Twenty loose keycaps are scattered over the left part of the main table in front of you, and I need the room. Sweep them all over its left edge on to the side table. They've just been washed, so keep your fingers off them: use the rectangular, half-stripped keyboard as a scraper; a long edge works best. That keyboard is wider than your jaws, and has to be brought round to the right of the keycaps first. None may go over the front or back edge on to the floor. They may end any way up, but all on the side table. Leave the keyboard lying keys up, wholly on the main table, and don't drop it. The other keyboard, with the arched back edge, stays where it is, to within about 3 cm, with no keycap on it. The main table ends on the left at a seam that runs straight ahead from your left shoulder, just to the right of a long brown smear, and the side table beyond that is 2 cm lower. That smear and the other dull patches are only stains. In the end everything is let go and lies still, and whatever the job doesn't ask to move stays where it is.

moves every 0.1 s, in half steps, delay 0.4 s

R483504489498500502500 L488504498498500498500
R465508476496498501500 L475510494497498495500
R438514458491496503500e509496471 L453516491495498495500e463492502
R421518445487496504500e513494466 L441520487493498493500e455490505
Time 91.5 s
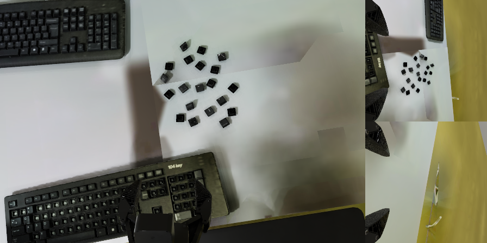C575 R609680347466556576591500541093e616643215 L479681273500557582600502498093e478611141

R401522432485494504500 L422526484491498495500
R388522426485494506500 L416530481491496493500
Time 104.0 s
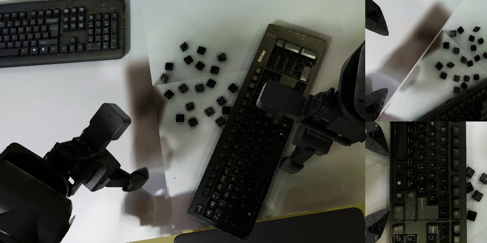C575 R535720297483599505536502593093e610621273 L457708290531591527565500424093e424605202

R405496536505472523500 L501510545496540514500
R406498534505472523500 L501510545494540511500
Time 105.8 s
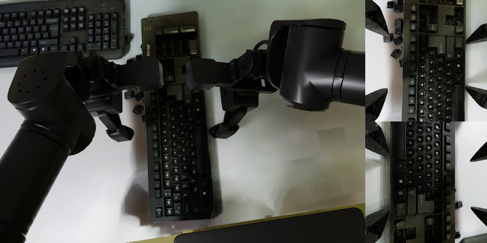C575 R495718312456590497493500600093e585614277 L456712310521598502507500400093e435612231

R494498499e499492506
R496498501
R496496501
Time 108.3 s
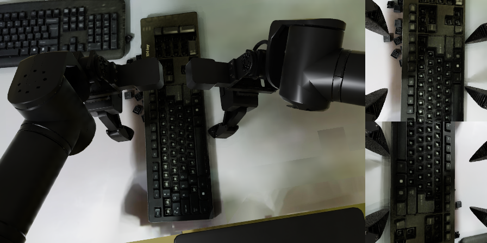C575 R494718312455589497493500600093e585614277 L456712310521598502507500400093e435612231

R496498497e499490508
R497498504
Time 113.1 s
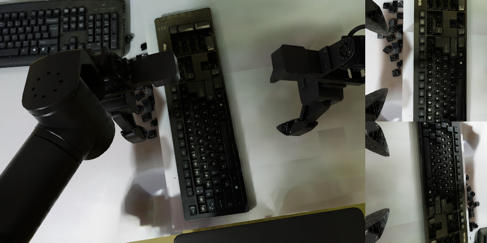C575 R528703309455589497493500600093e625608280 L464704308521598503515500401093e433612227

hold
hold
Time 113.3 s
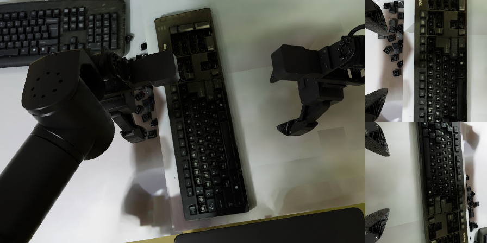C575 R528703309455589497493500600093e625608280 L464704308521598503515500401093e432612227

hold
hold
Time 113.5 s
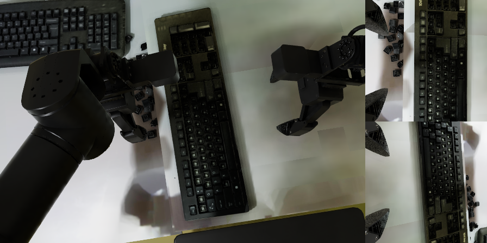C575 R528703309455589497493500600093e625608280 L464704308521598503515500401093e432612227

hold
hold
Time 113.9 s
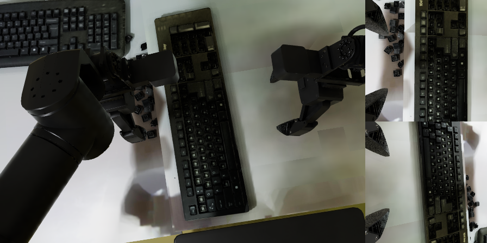C575 R528703309455589497493500600093e625608280 L464704308521598503515500401093e432612227

hold
hold
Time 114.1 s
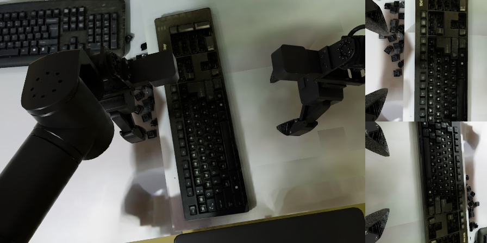C575 R528703309455589497493500600093e625608280 L464704308521598503515500401093e432612227

hold
hold
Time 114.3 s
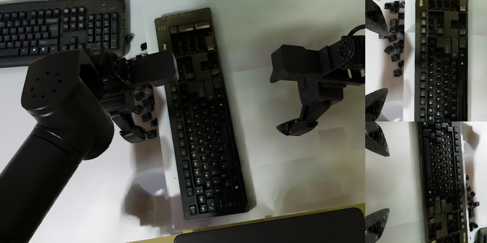C575 R528703309455589497493500600093e625608280 L464704308521598503515500401093e432612227

done
